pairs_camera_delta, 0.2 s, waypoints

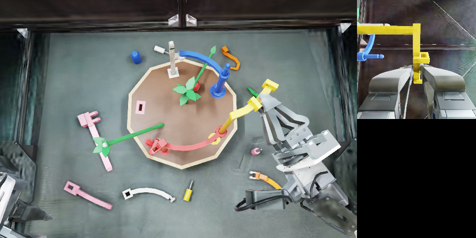R 135 -28 436, -56 -80 19, -2 -22 -97, 8. L -236 188 480, 47 37 80, 36 -91 21, 24. Camera 718, -1 -22 -98

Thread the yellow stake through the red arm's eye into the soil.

R: position x=+0 y=+2 z=+10 rotation rx=-0.2 ry=-0.3 rz=+0.1 grip=-8 | L: position x=+0 y=+0 z=+0 rotation rx=+0.0 ry=+0.0 rz=+0.0 grip=+1
